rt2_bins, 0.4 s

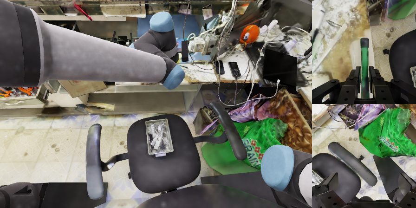R 325 -474 314, -3 -1 -100, -64 -76 2, 85. L 536 -101 57, 10 -32 -94, -98 11 -14, 12. Camera 53 38 561, 51 -5 -86, -5 -100 3

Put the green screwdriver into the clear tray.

0 128 128 128 128 128 128 0 118 128 143 128 128 128 254
